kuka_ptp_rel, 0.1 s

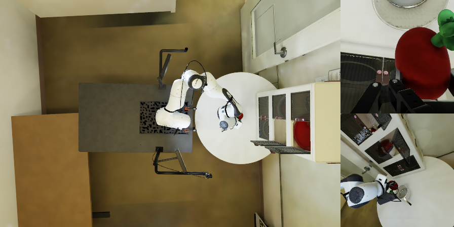R joints 80 67 -74 -138 130 123 -92, 583 22 222, 60 18 -78, -27 96 1, 62. Camera -9 73 2016, -1 -2 -100, 100 1 -1

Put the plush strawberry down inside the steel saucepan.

PTP_REL {A1 -0.49, A2 0.66, A3 0.97, A4 0.47, A5 0.76, A6 0.01, A7 -0.25}
GRIP(21.0)
